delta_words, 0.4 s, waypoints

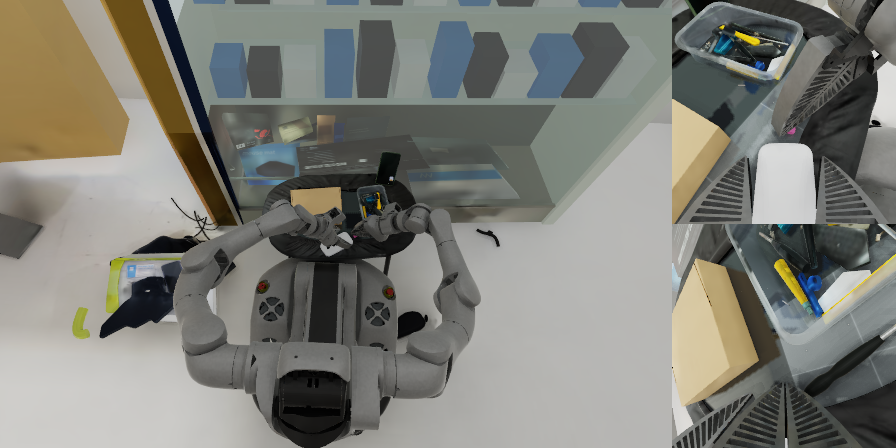R 102 1302 774, -58 76 29, 68 64 -34, 0. L 58 1297 744, 46 84 29, 53 0 -85, 72. Camera 1326, 2 85 53, 100 -2 0

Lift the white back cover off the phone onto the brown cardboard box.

R left 2 down 6 away 2 tipaway 1 L right 4 down 6 away 1 cw 1 close 1
